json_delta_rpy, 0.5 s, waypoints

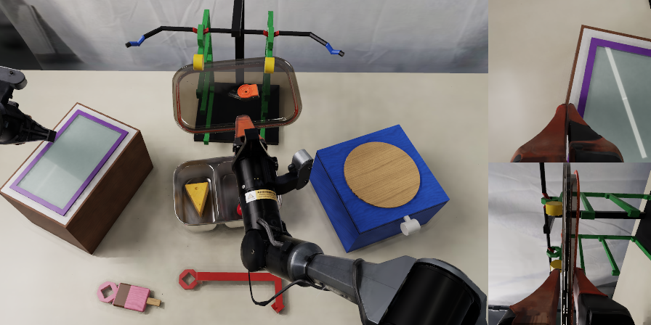R 400 -22 252, 99 16 1, 1 0 -100, 14. L 426 373 191, 40 -10 -91, -25 -97 0, 0. Camera -20 -20 849, 50 0 -86, 1 -100 0

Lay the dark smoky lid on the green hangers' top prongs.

{"right": {"position": {"x": 56.0, "y": 13.1, "z": -6.7}, "rotation": {"roll": -0.6, "pitch": 1.6, "yaw": -7.2}, "grip": 0.00}, "left": {"position": {"x": -0.1, "y": 0.0, "z": -0.1}}}
